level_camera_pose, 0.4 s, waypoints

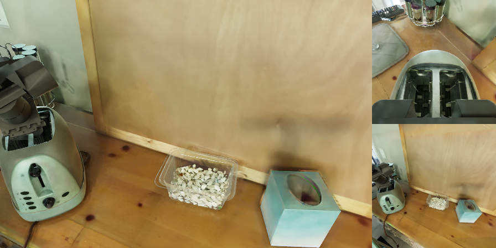R -359 381 484, -30 68 67, 88 -7 47, 13. Camera 540, 2 56 83, 100 -4 0
R410595371470568567588493547013

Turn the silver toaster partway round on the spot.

R406599371463569563587502549038
